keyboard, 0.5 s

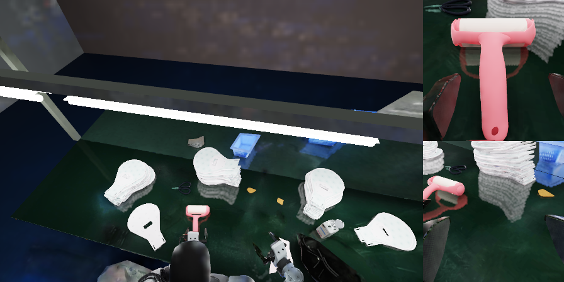R 192 925 229, -49 26 83, 87 6 50, 82. L -108 1053 308, 7 35 93, 100 -3 -7, 82. Camera 1107, -2 76 65, 100 3 0

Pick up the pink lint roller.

L> a4 f11 s12 k2 q1 j1
